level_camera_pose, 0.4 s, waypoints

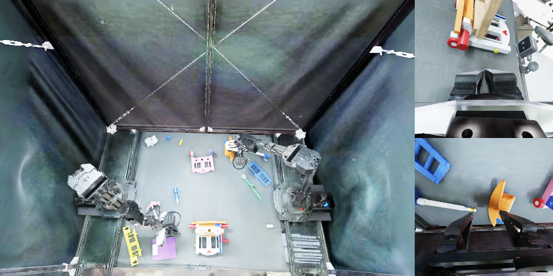R 200 1172 556, 0 98 20, -100 0 0, 60. L -109 1161 89, 77 60 -22, 0 -35 -94, 0. Camera 1215, 2 88 47, 100 -2 0
R550793389500598520400500500060 L473790272577560478500465406000

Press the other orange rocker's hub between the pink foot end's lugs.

R545793389500598519400500501061 L473790272577559478500465406000
